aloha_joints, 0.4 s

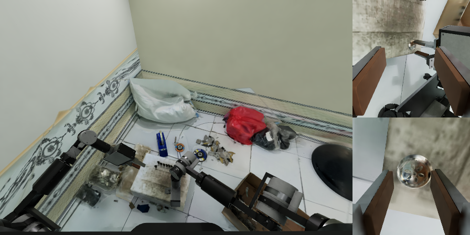R joints 132 -111 -144 -36 23 79 -40, 416 8 128, 0 0 -100, 100 -3 0, 29. L joints -102 -85 119 -93 -52 83 -22, 514 185 285, -10 -70 -71, -11 -70 71, 38. Torso joints 203. Base. Camera 134 -1 1072, 67 1 -75, 0 -100 -1
[-1.773, -1.478, 2.069, -1.620, -0.906, 1.453, -0.385, 0.51, 2.307, -1.939, -2.513, -0.634, 0.410, 1.373, -0.691, 0.40, 0.203, 0.000, 0.000, 0.000]

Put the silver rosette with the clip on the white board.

[-1.773, -1.478, 2.069, -1.620, -0.906, 1.453, -0.385, 0.52, 2.351, -1.941, -2.639, -0.582, 0.532, 1.324, -0.657, 0.33, 0.203, 0.000, 0.000, 0.000]
